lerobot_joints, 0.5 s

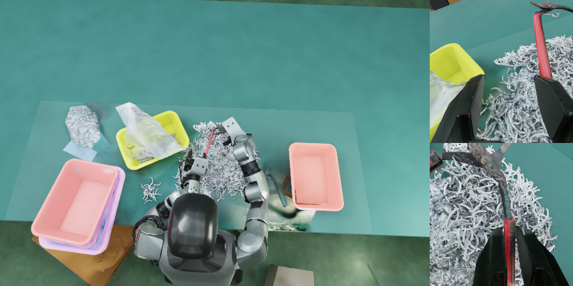R joints -79 -20 20 32 3 71 38, 425 -81 101, 50 27 -82, 58 -81 9, 10. L joints -33 20 -36 -29 -30 53 52, 339 47 115, 96 -3 -28, -12 -95 -30, 45. Camera -4 -31 1113, 37 2 -93, 7 -100 1
{"right_j1.pos": -79.2, "right_j2.pos": -20.1, "right_j3.pos": 20.3, "right_j4.pos": 32.5, "right_j5.pos": 2.6, "right_j6.pos": 70.8, "right_j7.pos": 38.3, "right_grip.pos": 12, "left_j1.pos": -33.1, "left_j2.pos": 19.8, "left_j3.pos": -35.7, "left_j4.pos": -29.2, "left_j5.pos": -29.8, "left_j6.pos": 53.1, "left_j7.pos": 51.9, "left_grip.pos": 55}

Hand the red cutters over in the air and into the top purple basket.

{"right_j1.pos": -81.0, "right_j2.pos": -19.4, "right_j3.pos": 20.3, "right_j4.pos": 31.6, "right_j5.pos": 2.8, "right_j6.pos": 70.7, "right_j7.pos": 38.7, "right_grip.pos": 0, "left_j1.pos": -34.1, "left_j2.pos": 19.2, "left_j3.pos": -37.0, "left_j4.pos": -30.2, "left_j5.pos": -29.8, "left_j6.pos": 53.1, "left_j7.pos": 51.4, "left_grip.pos": 56}
